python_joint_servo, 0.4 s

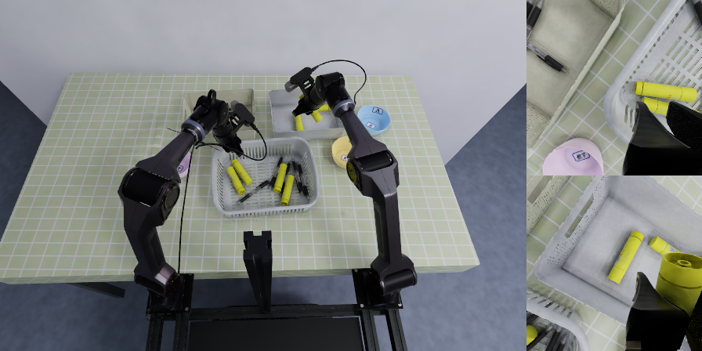R joints 16 135 -129 3 63 -21, 547 -117 126, 44 12 -89, 57 -81 17, 19. L joints -24 105 -91 -1 64 29, 395 127 127, 22 -8 -97, -78 -61 -13, 24. Camera -138 14 894, 48 2 -87, 0 -100 -2
right.servo_j([0.272, 2.365, -2.256, 0.052, 1.101, -0.374])
right.gripper.move(0.019)
left.servo_j([-0.423, 1.840, -1.594, -0.016, 1.113, 0.504])
left.gripper.move(0.024)

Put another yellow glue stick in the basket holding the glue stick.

right.servo_j([0.200, 2.543, -2.416, 0.091, 0.976, -0.262])
right.gripper.move(0.014)
left.servo_j([-0.567, 1.773, -1.476, -0.013, 1.139, 0.352])
left.gripper.move(0.025)
